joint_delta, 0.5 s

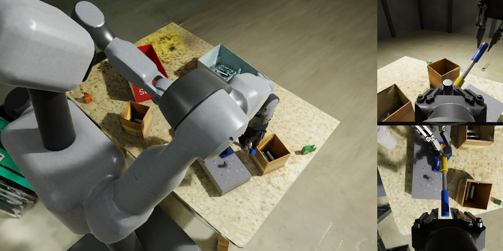R joints 94 72 -144 104 79 -21 -45, 469 -262 237, 13 -6 -99, 98 -16 14, 31. L joints 135 62 -79 -105 -98 -5 -10, 513 -117 175, 44 -77 -47, -87 -49 0, 22. Camera -48 -480 1045, 43 44 -79, 71 -70 0

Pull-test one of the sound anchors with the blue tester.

R504489490501498505497501 L503509492493500493486478
